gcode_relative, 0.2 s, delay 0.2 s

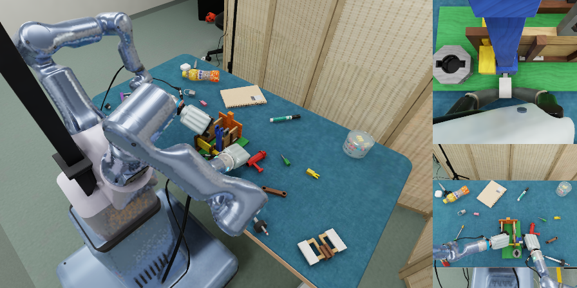R 340 -129 21, -1 49 -87, 100 2 0, 14, tips -6 78 131, -4 116 138, -12 86 85, -30 85 81, -49 91 78. L 365 8 72, 50 0 -86, 1 -100 0, 7, tips -8 78 131, -6 112 138, 5 86 86, 23 87 81, 41 93 79. Camera -130 -521 780, 49 47 -73, 68 -73 0

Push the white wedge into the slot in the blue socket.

T1 G91 G1 X0.0 Y0.0 Z0.0 A0.0 B0.0 C0.0 S0.0
T2 G91 G1 X0.0 Y0.0 Z0.0 A0.0 B0.0 C0.0 S0.0
